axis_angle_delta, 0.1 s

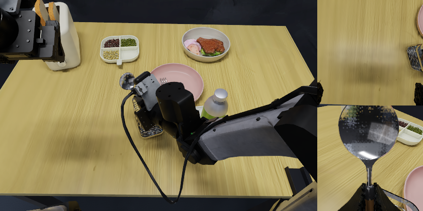R 327 88 116, 71 60 -36, 67 -74 10, 10. L 272 261 311, 44 0 -90, 4 -100 1, 94. Camera -23 28 572, 58 1 -81, 1 -100 0

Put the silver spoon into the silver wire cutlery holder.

right position: 0.0 0.0 0.0; rotation: 0.45 0.45 0.77 0.1; gripper: 0.0
left position: 0.0 0.0 0.0
